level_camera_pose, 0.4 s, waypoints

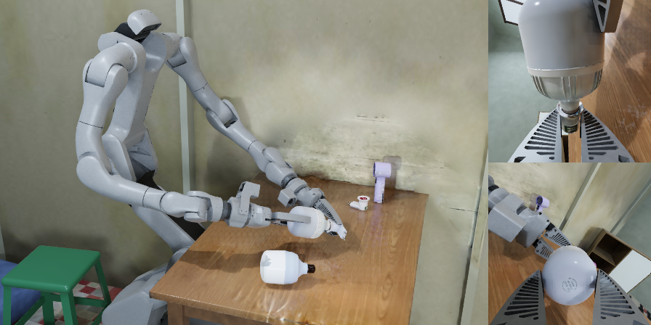R 169 774 1580, 91 29 29, 40 -49 -77, 97. L 291 811 1618, 50 25 -83, -27 95 13, 35. Camera 885, 0 34 94, 100 0 0
R542693645591529529540451423097 L573703654550525417473595513035

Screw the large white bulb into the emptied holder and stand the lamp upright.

R542693645591529528538462416082 L572703654549525416473595513000
